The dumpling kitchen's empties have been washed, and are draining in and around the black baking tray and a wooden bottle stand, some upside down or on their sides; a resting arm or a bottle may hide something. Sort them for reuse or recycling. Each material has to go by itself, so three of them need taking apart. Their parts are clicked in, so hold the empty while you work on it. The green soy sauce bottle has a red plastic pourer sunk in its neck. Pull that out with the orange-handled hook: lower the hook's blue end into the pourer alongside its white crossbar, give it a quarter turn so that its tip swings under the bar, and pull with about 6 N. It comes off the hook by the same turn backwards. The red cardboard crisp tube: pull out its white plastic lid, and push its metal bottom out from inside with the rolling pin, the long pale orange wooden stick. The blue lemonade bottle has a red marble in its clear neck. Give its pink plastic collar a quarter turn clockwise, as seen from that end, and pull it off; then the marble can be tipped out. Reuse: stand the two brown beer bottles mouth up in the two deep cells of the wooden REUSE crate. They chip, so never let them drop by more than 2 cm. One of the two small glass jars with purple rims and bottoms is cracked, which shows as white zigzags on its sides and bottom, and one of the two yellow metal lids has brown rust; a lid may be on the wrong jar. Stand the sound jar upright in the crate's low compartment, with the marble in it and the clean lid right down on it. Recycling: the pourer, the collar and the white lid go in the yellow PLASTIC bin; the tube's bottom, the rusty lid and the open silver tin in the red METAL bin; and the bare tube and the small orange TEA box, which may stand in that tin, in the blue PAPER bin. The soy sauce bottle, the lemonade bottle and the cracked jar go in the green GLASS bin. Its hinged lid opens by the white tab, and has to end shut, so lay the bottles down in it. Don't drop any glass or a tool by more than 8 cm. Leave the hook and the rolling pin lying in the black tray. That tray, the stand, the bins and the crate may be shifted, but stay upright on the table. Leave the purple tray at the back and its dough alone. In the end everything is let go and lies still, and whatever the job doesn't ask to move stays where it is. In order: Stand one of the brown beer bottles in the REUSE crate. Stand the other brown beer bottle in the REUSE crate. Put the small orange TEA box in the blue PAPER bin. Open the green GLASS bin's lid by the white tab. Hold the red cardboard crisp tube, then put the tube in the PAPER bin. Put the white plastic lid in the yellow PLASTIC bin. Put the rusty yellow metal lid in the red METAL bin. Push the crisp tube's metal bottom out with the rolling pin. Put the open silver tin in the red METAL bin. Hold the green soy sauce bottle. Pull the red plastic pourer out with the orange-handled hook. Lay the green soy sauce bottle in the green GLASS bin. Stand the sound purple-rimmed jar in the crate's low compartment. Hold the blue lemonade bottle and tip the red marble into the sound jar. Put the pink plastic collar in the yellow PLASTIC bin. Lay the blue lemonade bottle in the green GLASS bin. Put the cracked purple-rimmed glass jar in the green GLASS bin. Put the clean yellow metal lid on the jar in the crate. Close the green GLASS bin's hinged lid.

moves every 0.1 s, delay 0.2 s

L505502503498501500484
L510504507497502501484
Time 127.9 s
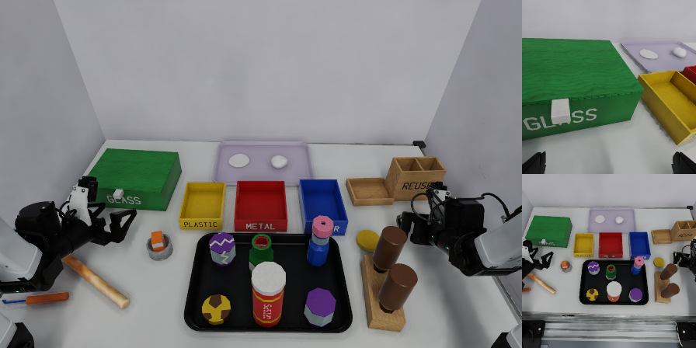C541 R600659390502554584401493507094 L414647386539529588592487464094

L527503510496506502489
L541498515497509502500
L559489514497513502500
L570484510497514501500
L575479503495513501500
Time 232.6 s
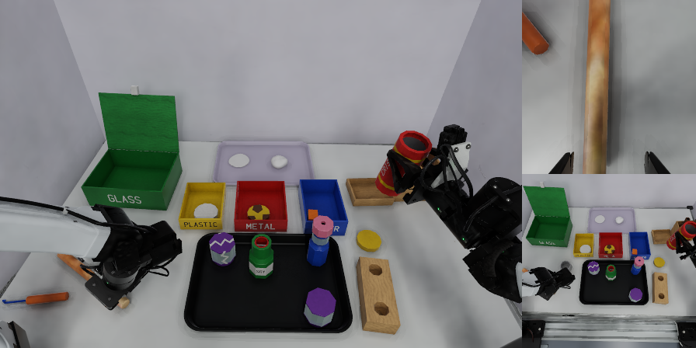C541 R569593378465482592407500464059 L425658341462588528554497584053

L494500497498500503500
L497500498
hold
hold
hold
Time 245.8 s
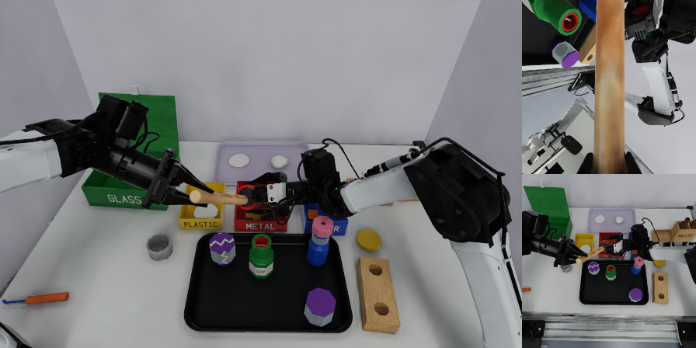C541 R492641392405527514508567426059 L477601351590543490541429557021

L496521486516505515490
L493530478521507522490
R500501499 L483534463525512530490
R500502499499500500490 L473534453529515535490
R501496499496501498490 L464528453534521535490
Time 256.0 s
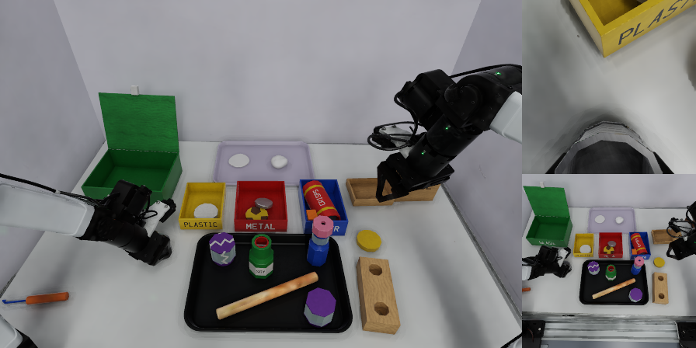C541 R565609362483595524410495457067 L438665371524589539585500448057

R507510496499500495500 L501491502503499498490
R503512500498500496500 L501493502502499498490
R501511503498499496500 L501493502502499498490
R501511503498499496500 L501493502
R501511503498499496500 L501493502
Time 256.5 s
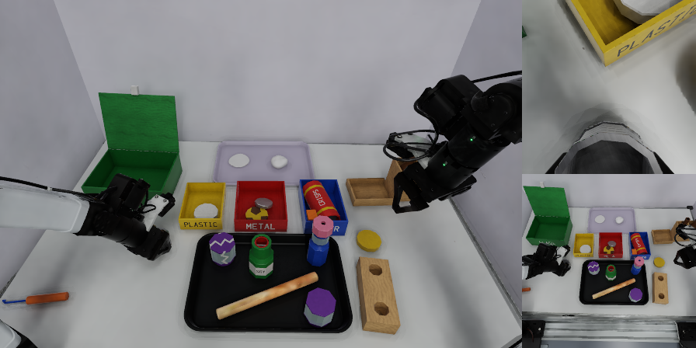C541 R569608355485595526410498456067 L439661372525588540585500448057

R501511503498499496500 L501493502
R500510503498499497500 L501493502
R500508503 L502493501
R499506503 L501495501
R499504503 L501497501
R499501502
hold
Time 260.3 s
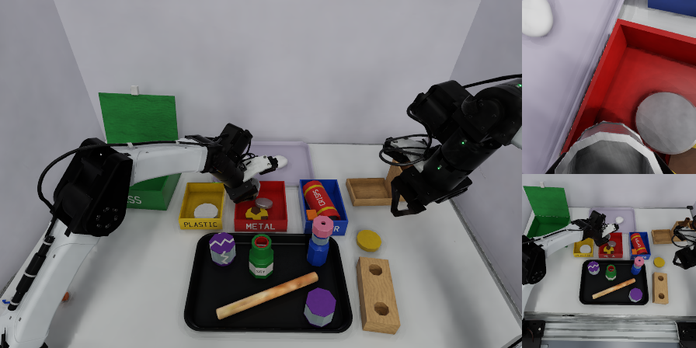C541 R569610356488596524411500455067 L492657415535584542538529412057

L500505500
L500502500
hold
hold
hold
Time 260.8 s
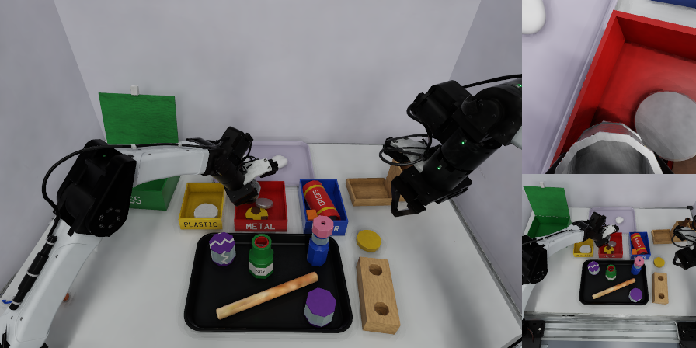C541 R569610356488596524411500455067 L492659416534584542537529412057

hold
L500500499500499500514
L500500499500499500509
L499500500500499500508
L498500500
L498500500
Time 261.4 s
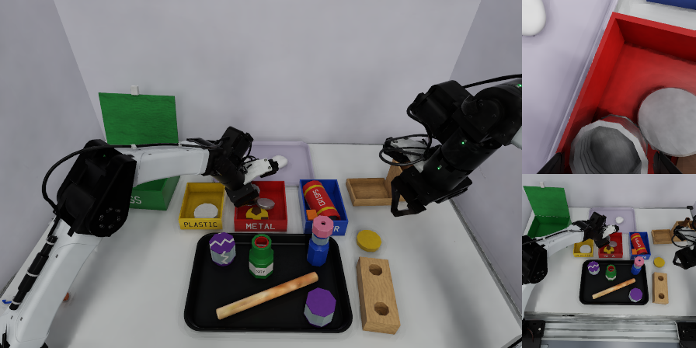C541 R569610356488596524411500455067 L492659416534584542537529412066

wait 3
L498500499
L495492495499500501500
L492485490
L488470484498499500500
L483456478
L486442469497494495500
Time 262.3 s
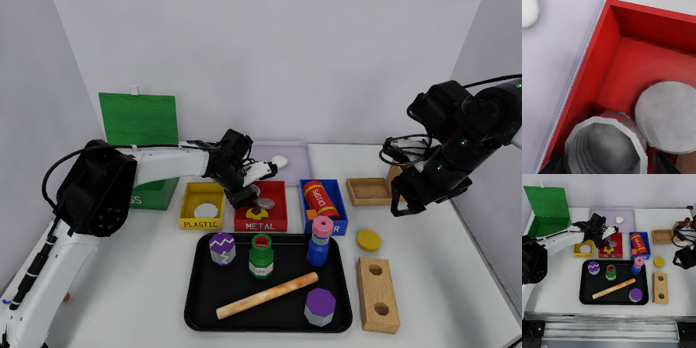C541 R569610356488596524411500455067 L491661414533585541537528411065

L491433464496490490500
L506427451498485481507
L519427440500483474507
L525439424501483470506
L527444420503483467500
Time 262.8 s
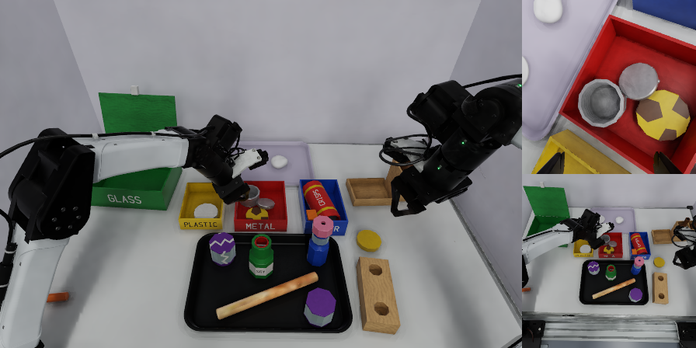C541 R569610356488596524411500455067 L486644402535584541548522415069

L520459420502484470500
L514470423500485473500
L514489441498489481500
L515506456496492488500
L513513482498495494500
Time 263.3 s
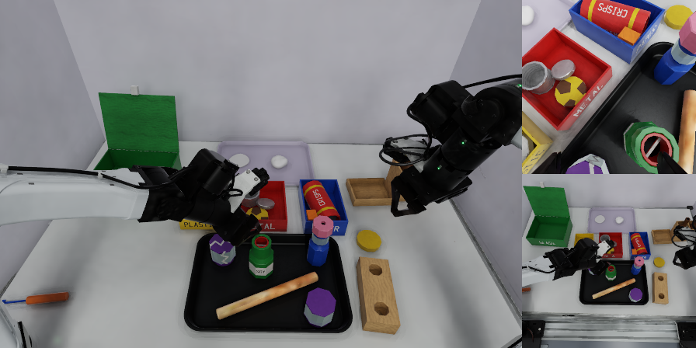C541 R569610356488596524411500455067 L493633364552573545562505421072

L508516497500498498500
L506510505
L505505506
L503500505
L503498505
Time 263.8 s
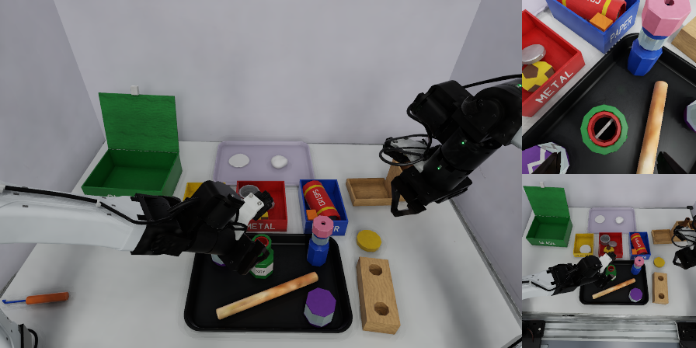C541 R569610356488596524411500455067 L496638355554572544564499423072

L502498505
L501499504
L500500503
L500500503
L500500502
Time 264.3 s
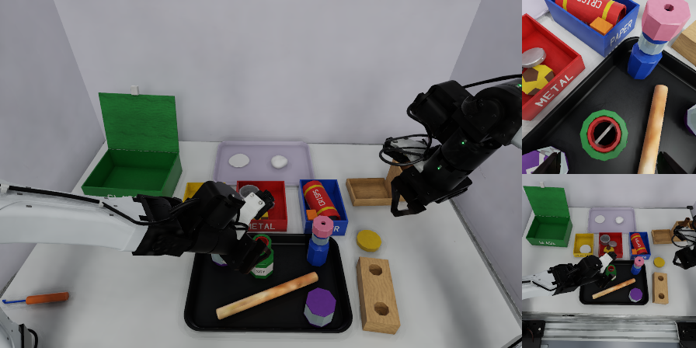C541 R569610356488596524411500455067 L497638356555571545564499423072

hold
hold
hold
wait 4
L504501503501500499500
L508503507501499498500
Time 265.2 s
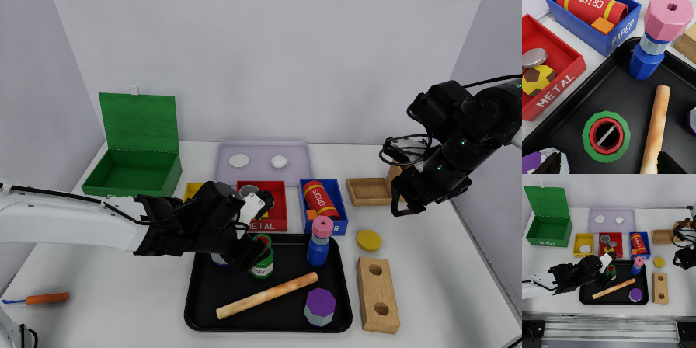C541 R569610356488596524411500455067 L497639356554571545564500423072

L515508512502499497500
L520512516502498496500
L521511517503498495500
L521506517503498495500
L518499514503499495500
L515495511502499495500
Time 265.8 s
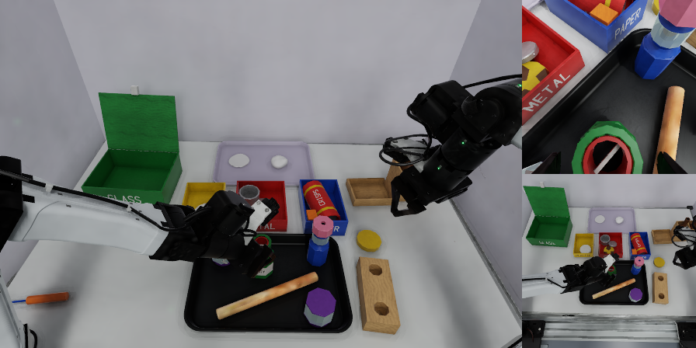C541 R569610356488596524411500455067 L500647359553572545565501424072

L507498505501499497500
L501503500500500500500
L500501500
hold
hold
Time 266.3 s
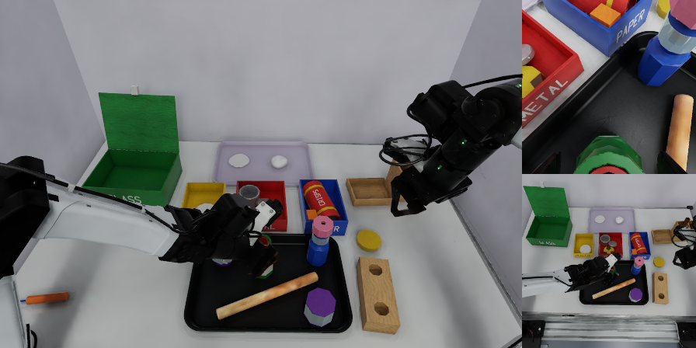C541 R569610356488596524411500455067 L502650361553571546565500424072

hold
L500501500499500500460
L500501499499500500460
L500501499499500500460
L500501499499500500460
L500501499499500500460
L500501499499500500460
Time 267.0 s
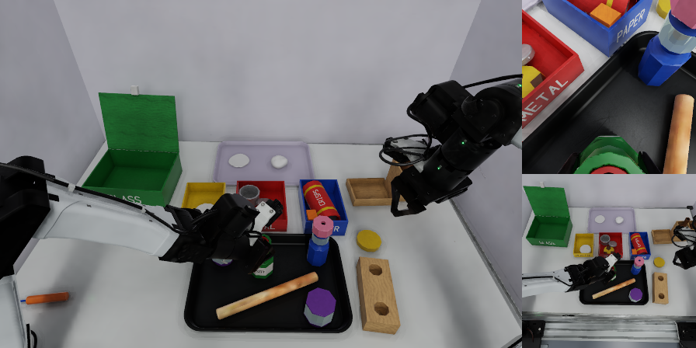C541 R569610356488596524411500455067 L502650361553571546565500424043

L499502499
L497504498499500501490
L495496497498500502490
L493488496498500503490
L497481497499500501490
L500474499500500500490
L501474500
L502475500
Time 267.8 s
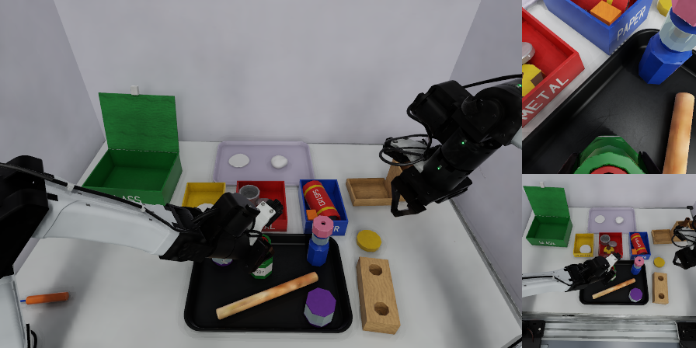C541 R569610356488596524411500455067 L502650361552572546565501424043

L503475501502500496490
L503475501502500496490
L503475501502500496490
L503475501502500496490
L505475502502500495490
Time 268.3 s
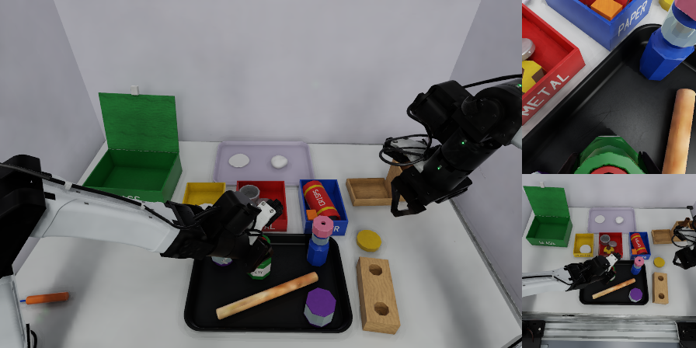C541 R569610356488596524411500455067 L501650361550574545565501424043

L507477504503500494490
L508482504503500494490
L506491503502500496490
L504497502
L504499502
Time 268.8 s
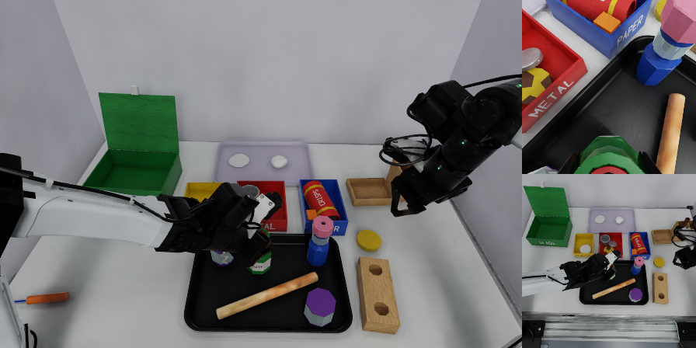C541 R569610356488596524411500455067 L501644361552573545565501424043

L504499502
L503500501
L502501501
L501502500
L500503500
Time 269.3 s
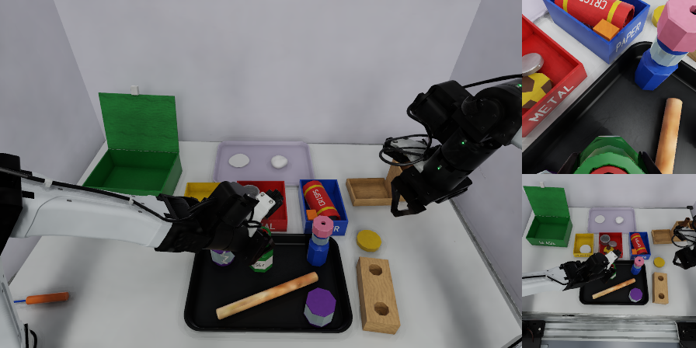C541 R569610356488596524411500455067 L502643361553571546565500424043

L499504499
L499504499
L499504499
L499504499
R490497506504498505517 L499499499498499501490
R480495512507495510517 L499493498
R467486512514488517512 L502483497494496492490
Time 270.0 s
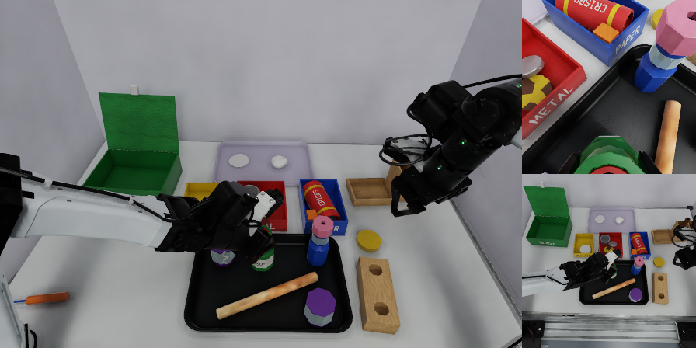C541 R569610356488596524411500455069 L502642361554570546565500424043

R457478510520482522500 L505474495491494484490
R447468507527475528500 L504468493483491474490
R440460506533470533500 L503460493477488465490
R440459509535468536500 L503452496471486463490
R441459512536468537500 L504449497465486465490
